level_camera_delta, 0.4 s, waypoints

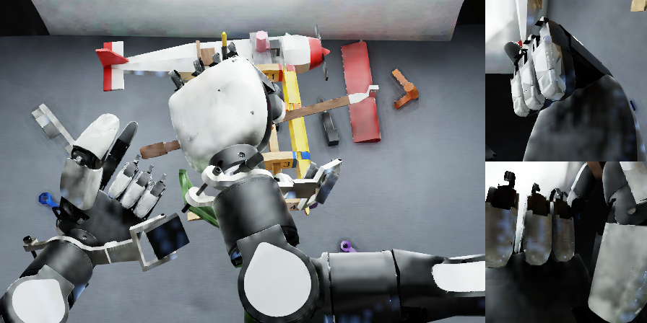R -10 522 293, -28 89 35, 28 43 -86, 9, tips 38 88 67, 40 55 72, 25 72 4, 40 72 -9, 54 69 -26. L -139 543 304, -15 -40 90, 6 91 41, 59, tips 27 -111 72, 31 -30 74, 17 -69 6, 31 -69 -8, 46 -70 -20. Camera 745, 0 90 44, 100 0 0

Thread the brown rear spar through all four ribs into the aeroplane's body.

R550488479504487497491t500500500 L501501498500500500507t500500500
